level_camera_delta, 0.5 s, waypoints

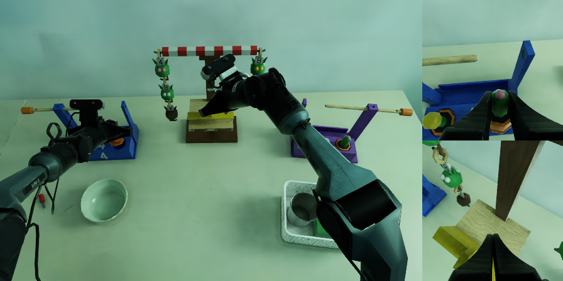R 8 540 495, -39 74 55, 81 0 59, 0. L -299 625 481, 2 63 77, 100 0 -3, 21. Camera 766, -1 83 56, 100 2 0

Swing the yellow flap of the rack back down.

R505519492500500500500 L498512500500500500489
